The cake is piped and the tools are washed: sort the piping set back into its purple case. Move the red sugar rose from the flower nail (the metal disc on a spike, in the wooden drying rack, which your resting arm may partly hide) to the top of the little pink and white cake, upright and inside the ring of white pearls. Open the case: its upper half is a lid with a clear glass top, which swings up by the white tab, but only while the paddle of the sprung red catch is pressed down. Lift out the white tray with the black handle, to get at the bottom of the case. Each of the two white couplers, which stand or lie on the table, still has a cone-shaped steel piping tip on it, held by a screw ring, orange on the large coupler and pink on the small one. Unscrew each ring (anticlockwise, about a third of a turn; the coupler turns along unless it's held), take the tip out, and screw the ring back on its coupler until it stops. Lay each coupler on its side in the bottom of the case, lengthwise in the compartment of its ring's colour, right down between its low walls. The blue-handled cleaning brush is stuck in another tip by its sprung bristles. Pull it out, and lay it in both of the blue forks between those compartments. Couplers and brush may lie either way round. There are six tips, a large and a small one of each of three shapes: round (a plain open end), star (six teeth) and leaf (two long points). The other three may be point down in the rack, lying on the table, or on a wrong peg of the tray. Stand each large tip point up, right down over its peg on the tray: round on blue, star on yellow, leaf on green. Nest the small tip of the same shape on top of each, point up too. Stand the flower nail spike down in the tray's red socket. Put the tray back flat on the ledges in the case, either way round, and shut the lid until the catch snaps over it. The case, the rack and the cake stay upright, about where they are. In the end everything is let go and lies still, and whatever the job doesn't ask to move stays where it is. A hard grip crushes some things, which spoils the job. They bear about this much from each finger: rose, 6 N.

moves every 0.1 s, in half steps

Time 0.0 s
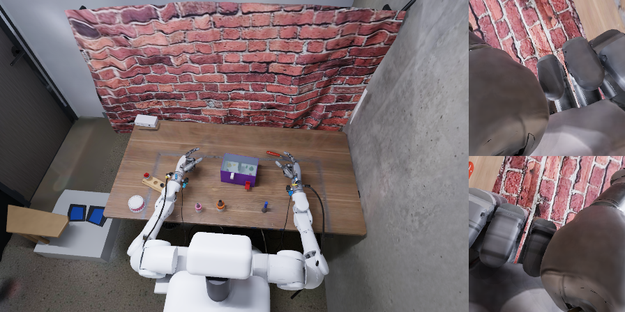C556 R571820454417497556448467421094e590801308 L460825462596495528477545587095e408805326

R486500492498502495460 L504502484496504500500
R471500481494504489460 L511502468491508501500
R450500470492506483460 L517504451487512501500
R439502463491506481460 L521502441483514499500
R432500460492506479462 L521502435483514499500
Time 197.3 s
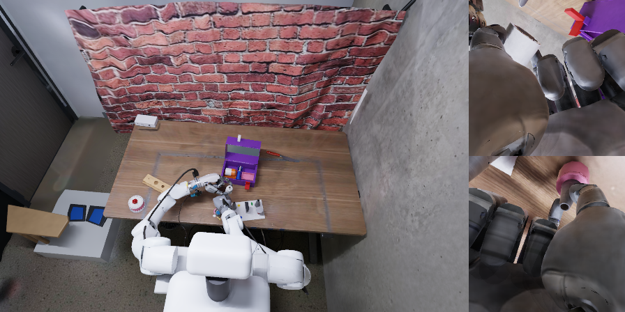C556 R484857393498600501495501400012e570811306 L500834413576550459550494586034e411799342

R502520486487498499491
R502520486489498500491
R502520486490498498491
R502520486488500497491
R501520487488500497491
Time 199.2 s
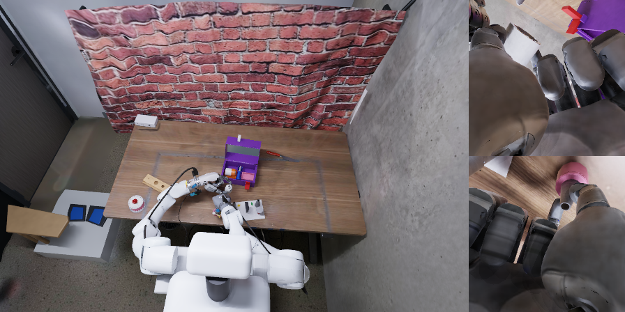C556 R484857393497600494496494400012e568811309 L499834415577550459550494586034e412798344

R506524485493500497491 L494494524
R506526485493500497491 L494498519
R509526484493500497491 L497498516
R507528483493500497491 L498498510
R508530482493500497491 L500498504
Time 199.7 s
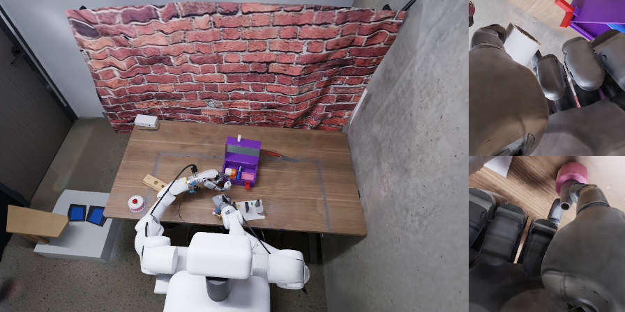C556 R484857393497600494496494400012e568811309 L498833419577550460550494586034e414797347

R508530482493500497491
R509532480493500497491
R509534478493500497491
R508536477493500497491
R508536475491500496491
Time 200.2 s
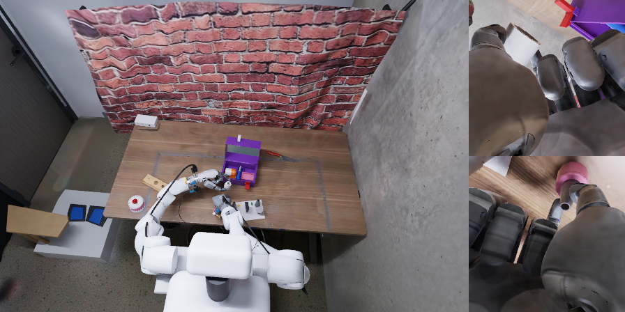C556 R483857393496600496496495400012e569811308 L498833419577550460550494586034e414797347

R509538473491498496491
R509538473491498496491
R508538475491500496491
R510538476489500495491
R511538474489500495491
R509538473489500495491
R508538475489500495491
R508538475489498495491
R511538474489498495491
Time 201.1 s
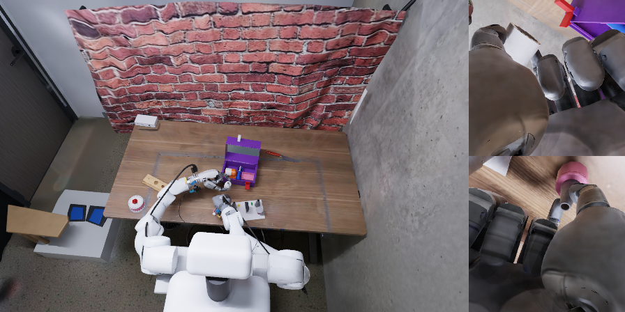C556 R483857393496600496496496400012e569811308 L498833419577550460550494586034e414797347

R511538474489500495491
R509538473489500495491
R509538473489500495491
R508532477493498495491
R507526479495498496491
R505520483498496495491
R505512489500494494491
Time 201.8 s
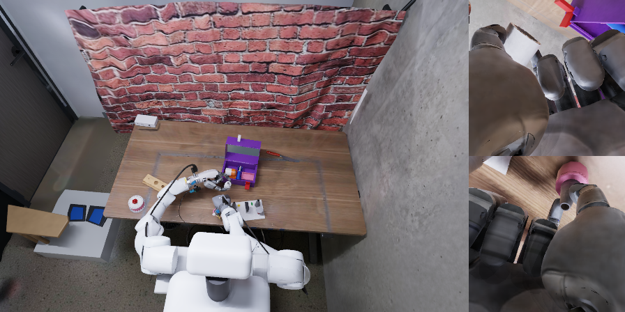C556 R483857393497600498497498400012e570811308 L498833419577550460550494586034e414797347

R504506491502492496491
R502500496503492497491
R501500498501484498491
R501502498501476498491
R506500502501472498491
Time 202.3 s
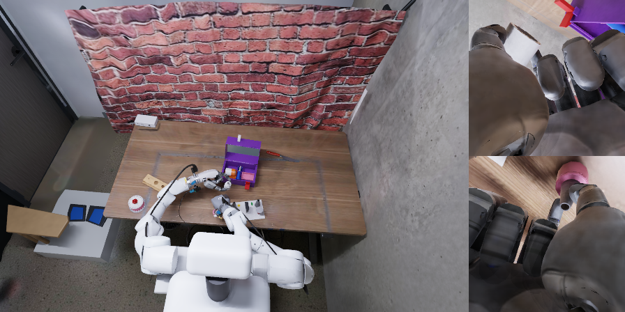C556 R483857392498600500512500401012e575808309 L498833419577550460550494586034e414797347

R506500502500472500491
R507500505501474498491
R508500508501474498491
R508500508501484498491
R509500510
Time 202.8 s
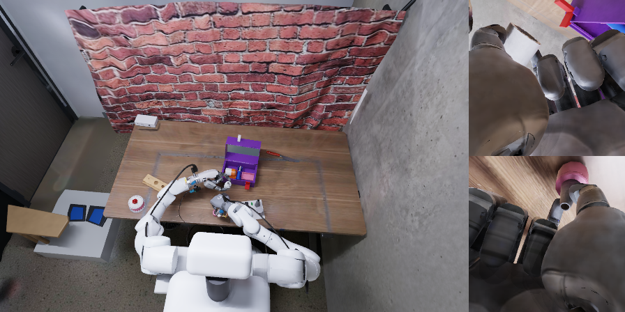C556 R483857392498600499531500405012e583804313 L498833419577550460550494586034e414797347

R506500507
R504500506
R504500506
R505500504
R505500504
R503500503
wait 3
R502500501500502500527
R502500501500500500527
R498500499500500500519
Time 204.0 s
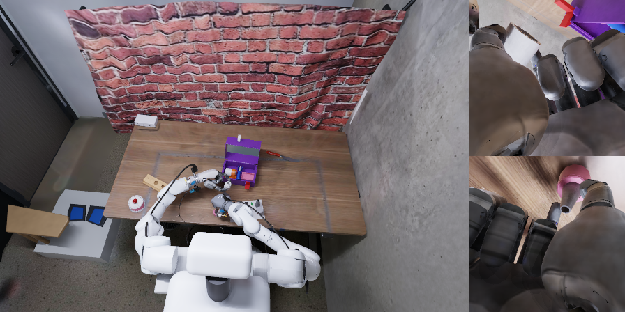C556 R485857393500600499530499405032e583804314 L498833419577550460550494586034e414797347

R494496500
R494496500
R496498498
hold
R498498499499502502500
hold
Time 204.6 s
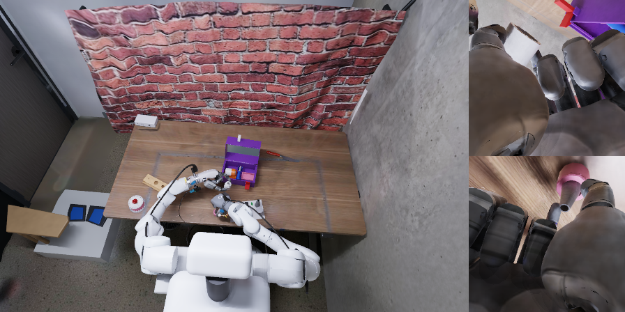C556 R484857392499600499530499405033e582805313 L498833419577550460550494586034e414797347

R498500499500518500500
R499500502500534500500
R492504488497540503500
R495508487496540500500
R495510487496538500500
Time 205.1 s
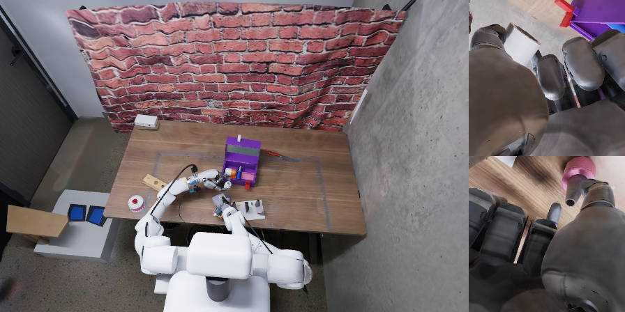C556 R484856394499600501500501400033e570810308 L498833419577550460550494586034e414797347

R494510489497538501500
R496510490497538501500
R496512490495538502500
R498512490496540500500
R499512493496540500500
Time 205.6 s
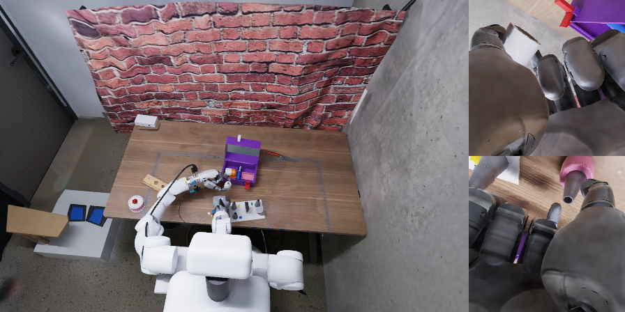C556 R483855394499600501465501406033e551813303 L498833419577550460550494586034e414797347

R496514490496538500500
R500514494497540501500e390488447
R502514494496524500500e426490454
R508522486494508500500
R510512496
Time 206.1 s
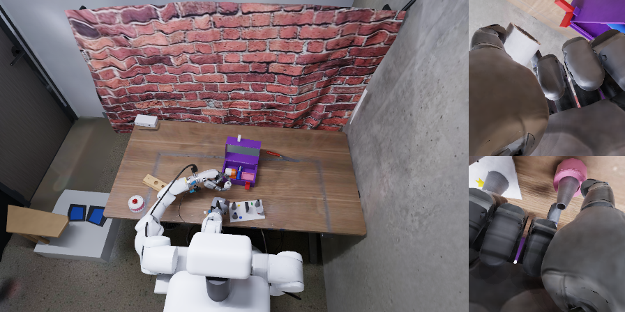C556 R483857393499600500447500415033e534812296 L498833419577550460550494586034e414797347

R503502499
hold
hold
R503502499500502500465
R502502501500502500465
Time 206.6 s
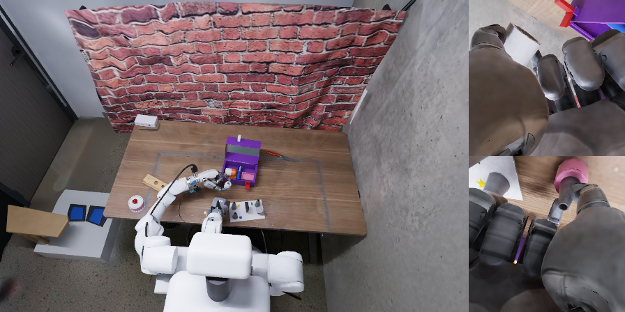C556 R483857393499600500447500415013e534812296 L498833419577550460550494586034e414797347

R500502500500500500490
R500502500500500500490
R500500500500500500490
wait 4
R501502498
R499502497497500501490
R500504496
R499506493
R497508492497500501490
R498510490495500502490
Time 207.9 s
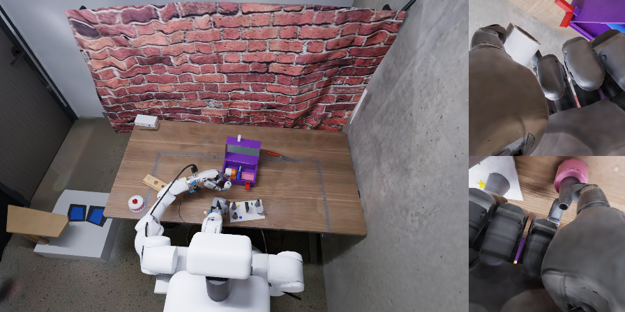C556 R483857393498600500446499416013e534812296 L498833419577550460550494586034e414797347

R498512488495500502490
R497512488495500502490
R495514485495498502490
R496516483492498503490
R496518483492500503490
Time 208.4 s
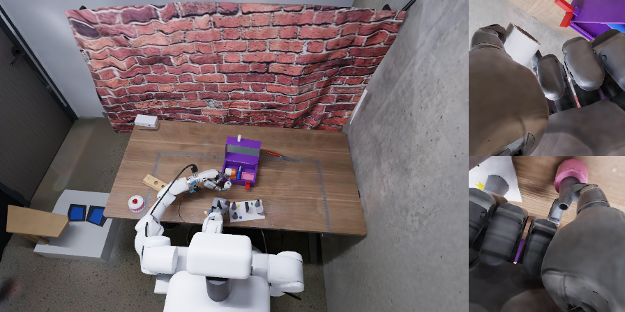C556 R483857392497600499446497416013e535812296 L498833419577550460550494586034e414797347

R497520481493500501490
R496518483493498501490
R496518483493498501490
R496518483494498500490
R496518483494500500490
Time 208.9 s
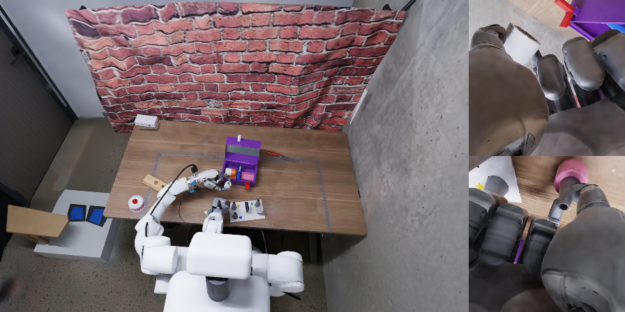C556 R483857392496600499446497416013e535812296 L498833419577550460550494586034e414797347

R496518483494500500490
R496518483493498501490
R496518483493498501490
R496518483494498500490
R498518484
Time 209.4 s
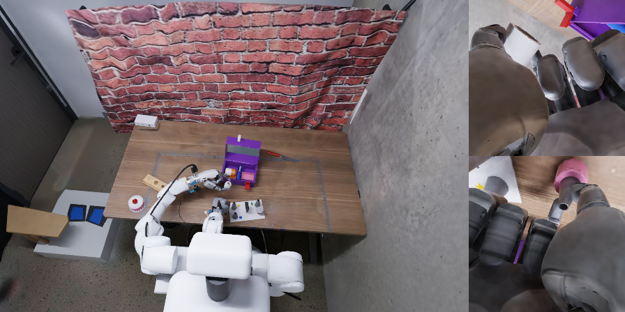C556 R483857392496600499446497416013e535812295 L498833419577550460550494586034e414797347

R498518484
R496520483
R497522481
R495524481496500498490
R494526478
R495528476495498496490
R497528477493498497490e506502502 Le497500497
R496530474493498497490
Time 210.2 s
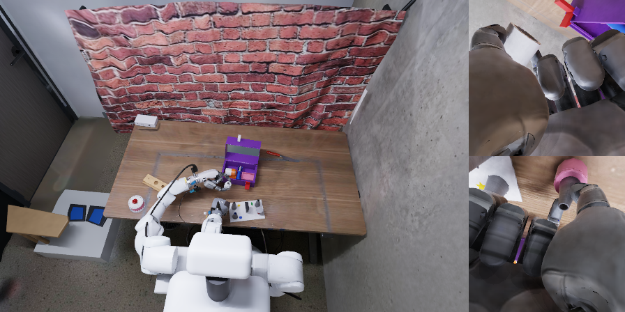C556 R483857392497600502445500416013e534812295 L498833419577550460550494586034e415797347

R496532474493496497490
R495536472493496497490
R495538472493498497490
R494540469491498496490
R494542467491498496490
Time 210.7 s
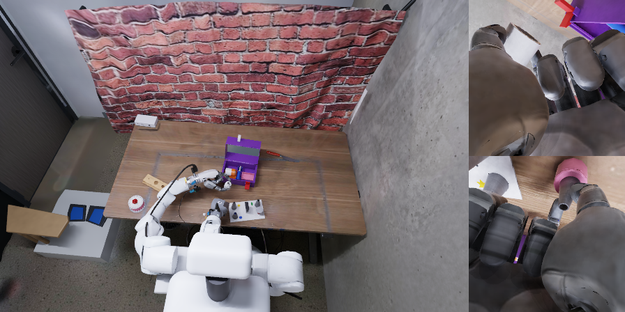C556 R482857392499600505445504416013e534812295 L498833419577550460550494586034e415797347

R496542468488498497490e506502500 Le497500497
R497544466488498497490
R495546465488496497490
R494548463489496495490
R496548464486496496490
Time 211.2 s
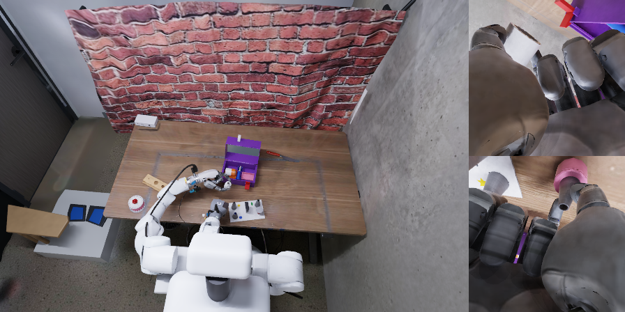C556 R482857392501600508445507417013e534812296 L498833419577550460550494586034e415797347

R496548464486496498490
R498548464486496498490
R498548464486496498490
R498548464483498499490
R498548464483498499490
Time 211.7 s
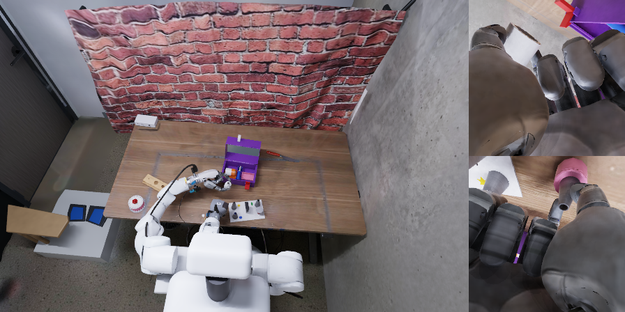C556 R482857392501600508445507417013e534812296 L498833419577550460550494586034e415797347

R498548464483498499490
R498548464486498498490
R498548464486496498490
R498548464484496497490
R498548464483496499490
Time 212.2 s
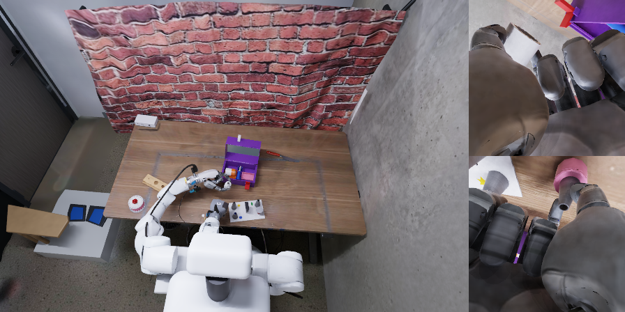C556 R482857392501600508445507417013e534812296 L498833419577550460550494586034e415797347

R498548464483498499490
R498548464485498500490
R498548464485498500490
R498548464485498500490
R498548464483496499490
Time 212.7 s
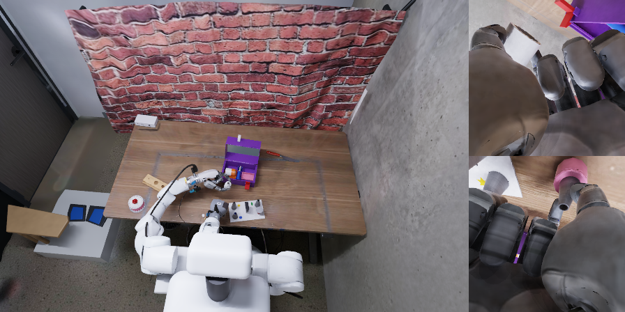C556 R482857392501600508445507417013e534812296 L498833419577550460550494586034e415797347

R498548464484496497490
R499550462485498500490
R499550462486498503490
R499552461488496503490
R500552459488496503490
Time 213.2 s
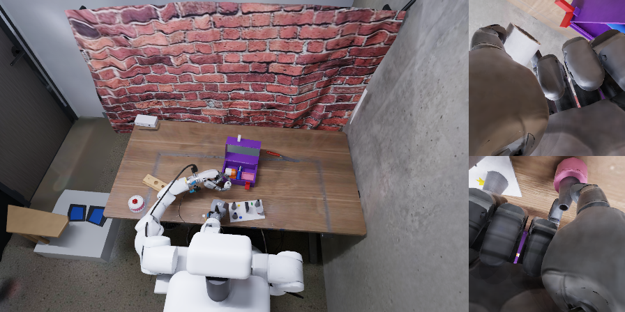C556 R482857392499599510445508417013e536812295 L498833419577550460550494586034e415797347

R501554457488498503490e512504477
R501554457485498505490e506502466
R502556455485498505490
R502558455485498505490
R502558455487498505490
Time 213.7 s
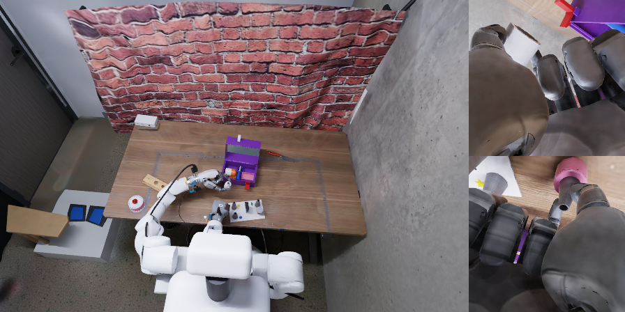C556 R482857392495599514445509417013e537813291 L498833419577550460550494586034e415797347

R502560453485496505490
R502560455483496504490
R502540468488498502490e500500478
R502540468487500499490e496498479
R502540468487500499490
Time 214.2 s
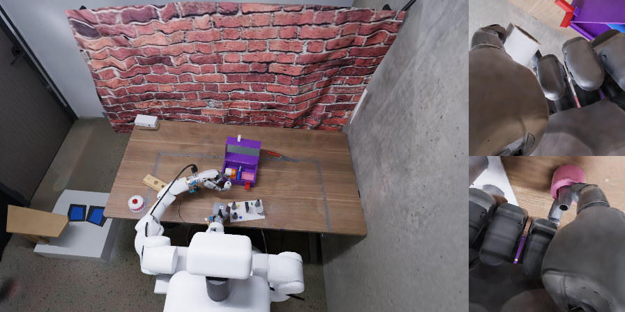C556 R482859390492599512446506416013e539813289 L498833419577550460550494586034e415797347

R502540468487500499490
R502540468487500499490
R502540468487498499490
R502540470487498499490
R502540470487498499490
R502540468487500499490
R502540468487500499490
R503536473489500500490
R501530477492500499490
R501524481494500500490
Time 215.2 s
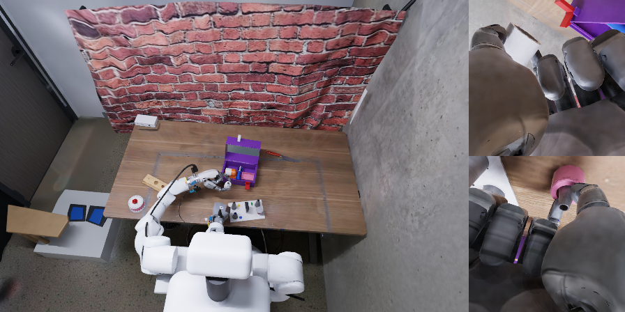C556 R482859389492599512446506416013e539813289 L498833419577550460550494586034e415797347

R501518487
R499512491496500498490
R500508496
R500508494e507502509 Le497500497
R500508496491498496490
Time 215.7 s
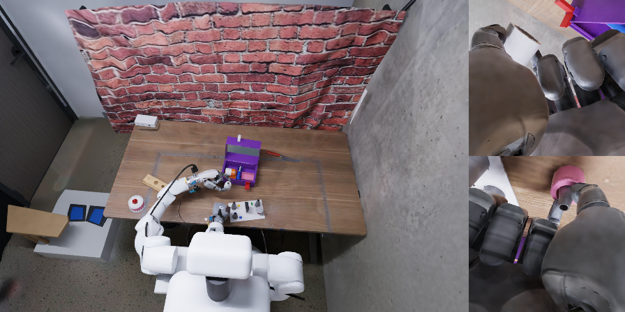C556 R482859389493599511446505416013e538813290 L498833419577550460550494586034e415797347

R502506496486498492490
R501506498484500491490
R500506500491500496490e490498518 Le497500497
R502504501489500495490
R502504501493498495490
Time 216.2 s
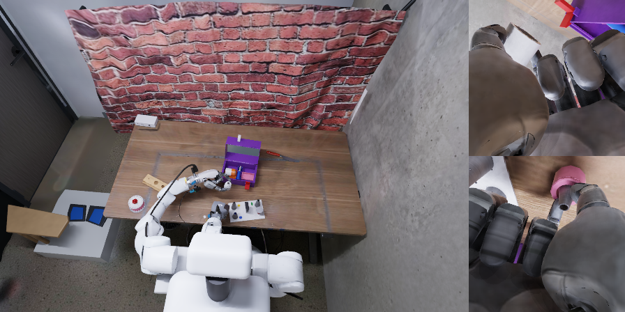C556 R482860389498600501447500416013e536813294 L498833419576550460550494586034e415797347

R502504501
hold
hold
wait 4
R500498500
R500494500
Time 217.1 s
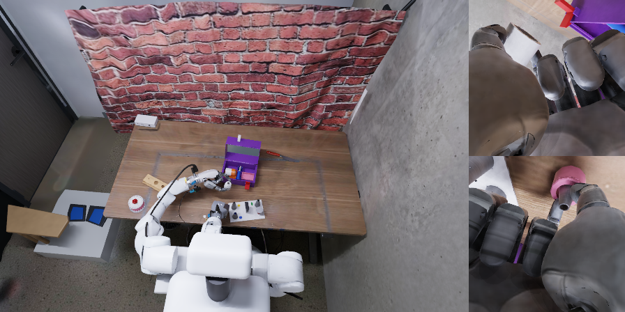C556 R482860389499600501447500415013e536812294 L498833419576550460550494586034e415797347

R500496500
R499496502
R499496502
R499496502
R499496502
R499496502
hold
R499498502500502500540
R499498502500502500540
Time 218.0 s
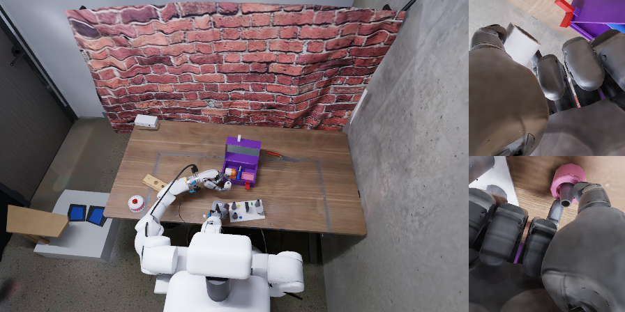C556 R482859389499600500447500415031e535812294 L498833419576550460550494586034e415797347

R500500500500500500535
R503502499500500500512
R500500500500500500505
hold
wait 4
R500498500500490500500
